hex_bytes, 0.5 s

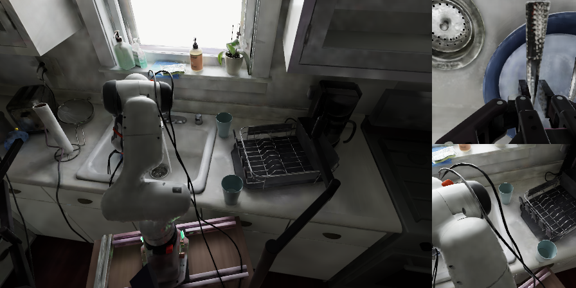R -443 1013 889, 2 100 8, -100 1 7, 16. Camera 1094, 0 72 70, 100 0 0

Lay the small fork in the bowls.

7F9801800800800800FFF
